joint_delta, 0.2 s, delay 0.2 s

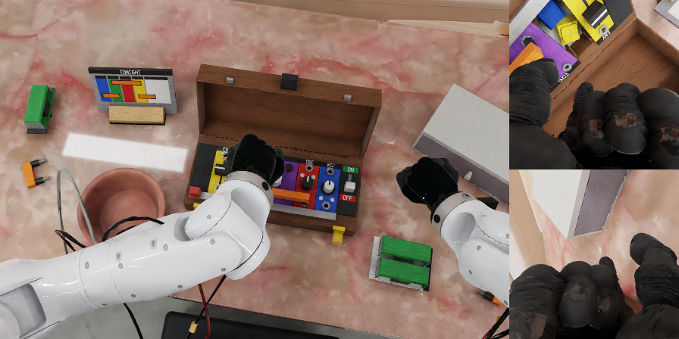R joints -35 -21 -7 -100 -87 5 4, 467 -297 83, 31 -26 -92, -72 -69 -4, 31, tips 10 -124 200, 6 -169 199, 8 -122 129, 21 -120 123, 31 -118 111. L joints 66 -67 -28 -111 100 22 -64, 413 27 136, 11 -1 -99, 99 -2 11, 34, tips -11 119 190, -11 169 193, -1 122 126, 9 123 120, 18 125 100. Camera 85 -24 957, 38 6 -93, 15 -99 0

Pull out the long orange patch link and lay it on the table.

R474515491679331579257499r500500500 L471366517599502486436494t501501499i501498499
